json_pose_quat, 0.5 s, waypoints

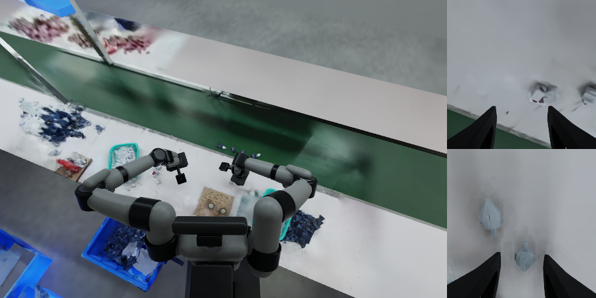R 358 -103 17, -2 1 -100, 90 -43 -2, 35. L 411 208 101, 25 8 -97, -33 94 -1, 42. Camera -136 -44 1198, 50 2 -86, 0 -100 -2
{"right": {"position": [0.358, -0.103, 0.017], "rotation": [0.010, -0.846, -0.533, 0.004], "gripper": 0.035}, "left": {"position": [0.411, 0.208, 0.101], "rotation": [0.130, -0.167, 0.977, 0.017], "gripper": 0.042}}

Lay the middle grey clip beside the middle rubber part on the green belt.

{"right": {"position": [0.361, -0.105, 0.014], "rotation": [0.003, -0.847, -0.532, 0.001], "gripper": 0.009}, "left": {"rotation": [0.130, -0.168, 0.977, 0.017], "gripper": 0.043}}
